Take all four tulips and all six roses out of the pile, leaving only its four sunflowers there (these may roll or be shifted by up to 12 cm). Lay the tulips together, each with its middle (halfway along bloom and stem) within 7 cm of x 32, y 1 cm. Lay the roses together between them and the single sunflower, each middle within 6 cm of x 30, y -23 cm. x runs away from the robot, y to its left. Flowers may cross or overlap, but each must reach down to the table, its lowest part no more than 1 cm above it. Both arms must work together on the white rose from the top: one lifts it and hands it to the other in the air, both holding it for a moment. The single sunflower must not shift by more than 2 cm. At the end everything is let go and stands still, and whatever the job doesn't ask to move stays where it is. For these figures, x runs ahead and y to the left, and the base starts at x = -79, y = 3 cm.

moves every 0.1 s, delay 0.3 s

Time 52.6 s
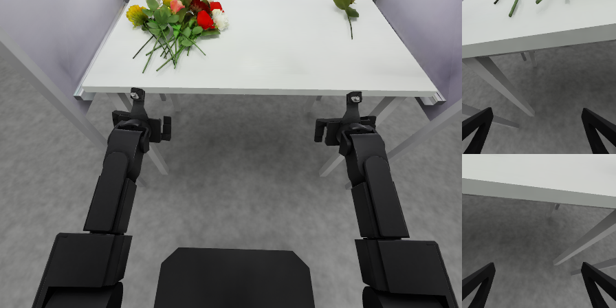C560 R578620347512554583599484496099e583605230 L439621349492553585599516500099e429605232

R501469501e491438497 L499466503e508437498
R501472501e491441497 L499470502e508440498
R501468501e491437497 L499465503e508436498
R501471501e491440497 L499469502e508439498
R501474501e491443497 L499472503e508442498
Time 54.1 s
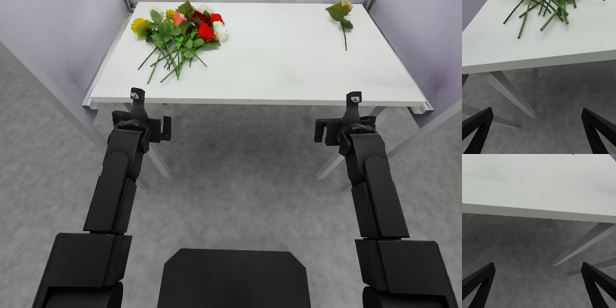C560 R578620349513553583599484495099e582605232 L440621352493552585599516499099e429606235

R501472501e491441497 L499470502e508440498
R501468501e491437497 L499466503e508436498
R501471501e491440497 L499469503e508439498
R501474501e491443497 L499472503e508442498
R501470501e491439497 L499468503e508438498
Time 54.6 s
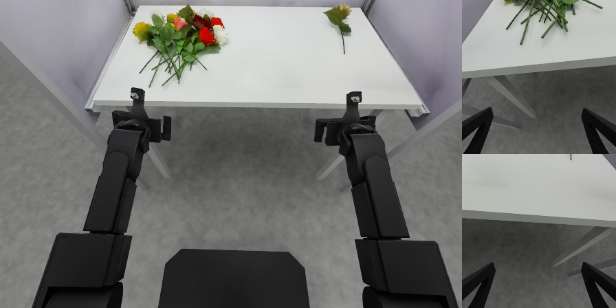C561 R577621343513554583599484495099e580606226 L438621347493553585599516498099e427606230

R501473500e491442497 L499470502e508441498
R501469501e491438497 L499466503e508437498
R501472501e491441497 L499470502e508440498
R501468501e491437497 L499466503e508436498
R501471501e491440497 L499470502e508439498
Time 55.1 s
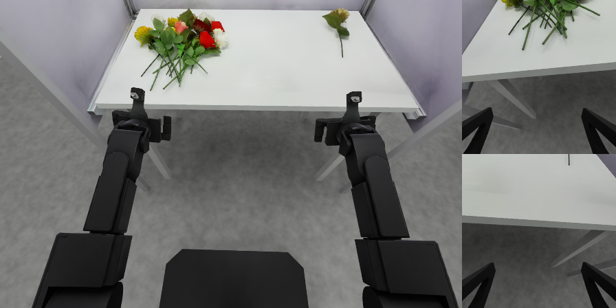C560 R577619348513554583599484495099e582604232 L439619351492552585599516499099e428604234

R501474501e491443497 L499472503e508442498
R501470501e491439497 L499468503e508438498
R501473500e491442497 L499471502e508441498
R501474501e491443497 L499471503e508442498
R501477501e491446497 L499475502e508445498
